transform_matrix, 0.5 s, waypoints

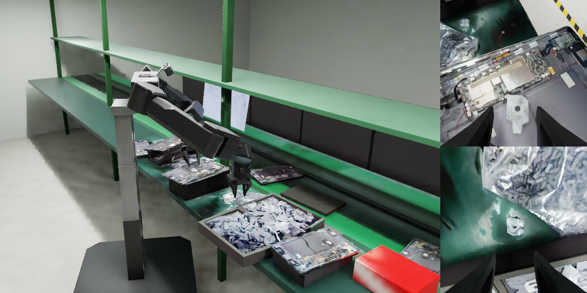R 381 -272 70, 0 0 -100, 98 19 0, 40. L 200 -39 126, 12 -69 -72, -99 -11 -5, 43. Camera 95 -1756 842, 13 93 -34, 99 -13 0
right matrix: -0.189 0.982 -0.002 0.381 0.982 0.189 0.003 -0.272 0.003 -0.002 -1.000 0.070; gripper: 0.040
left matrix: 0.045 -0.992 0.118 0.200 -0.718 -0.115 -0.686 -0.039 0.694 -0.054 -0.718 0.126; gripper: 0.043

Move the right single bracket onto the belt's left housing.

right matrix: -0.187 0.982 -0.001 0.381 0.982 0.187 0.019 -0.273 0.019 0.003 -1.000 0.070; gripper: 0.041
left matrix: 0.035 -0.994 0.108 0.199 -0.719 -0.100 -0.687 -0.042 0.694 -0.054 -0.718 0.123; gripper: 0.044
